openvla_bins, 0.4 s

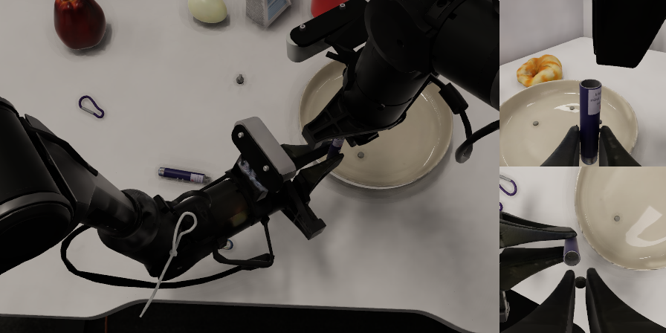R 112 -39 608, -5 32 95, 86 -48 21, 7. L 91 -12 670, 82 -41 39, 55 76 -35, 12. Camera 715, -2 -41 -91

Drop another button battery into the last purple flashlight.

123 127 134 128 128 128 0 128 128 128 128 128 128 0
